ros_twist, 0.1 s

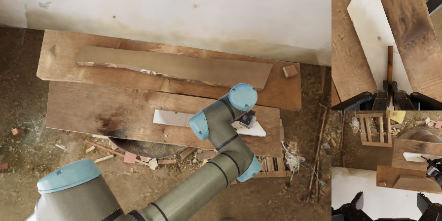R 373 -462 441, 49 -2 -87, 2 100 -2, 87. L 549 -188 25, -1 -2 -100, -89 46 0, 8. Camera 336 25 973, 26 0 -97, 0 -100 0

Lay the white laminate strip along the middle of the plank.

right_twist: {linear: {x: 0.000, y: 0.000, z: 0.000}, angular: {x: 0.00, y: 0.00, z: 0.00}}
right_gripper: {position: 0.087}
left_twist: {linear: {x: 0.009, y: 0.034, z: 0.124}, angular: {x: 0.00, y: 0.00, z: 0.00}}
left_gripper: {position: 0.000}
